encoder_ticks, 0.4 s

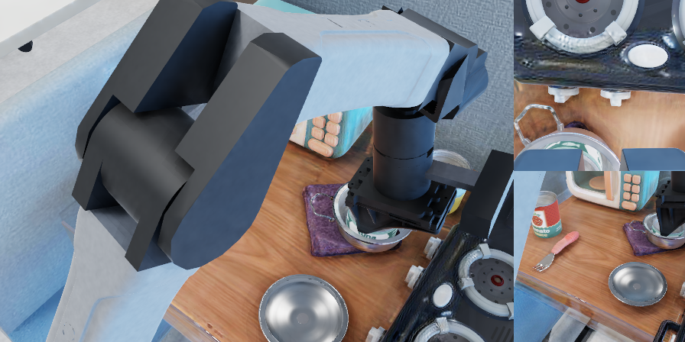R joints -10 123 98 -63 11 75, 404 -63 47, 0 -20 -98, -100 -9 2, 3. Camera 42 -183 569, 51 40 -76, 61 -79 0
1934,3447,3161,1334,2175,2897,3

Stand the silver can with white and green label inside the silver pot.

1934,3379,3159,1327,2178,2897,18
